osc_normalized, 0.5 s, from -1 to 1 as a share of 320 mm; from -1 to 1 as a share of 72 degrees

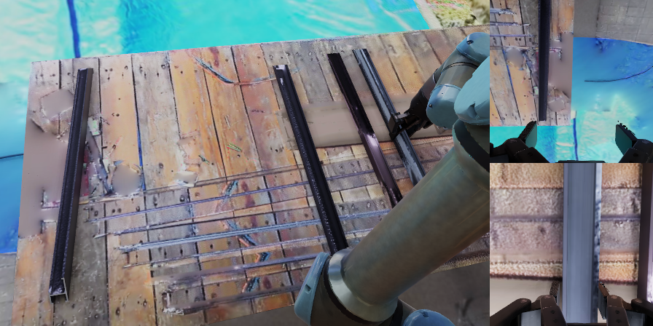R 469 -576 19, 0 0 -100, 0 100 0, 44. L 379 361 409, 47 2 -88, 0 100 2, 87. Camera 92 25 766, 42 -19 -89, -21 -97 11

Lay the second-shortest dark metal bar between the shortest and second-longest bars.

[0.007, 0.132, 0.226, 0.000, 0.000, 0.000, -0.46, 0.000, 0.000, 0.000, 0.000, 0.000, 0.000, -0.99]
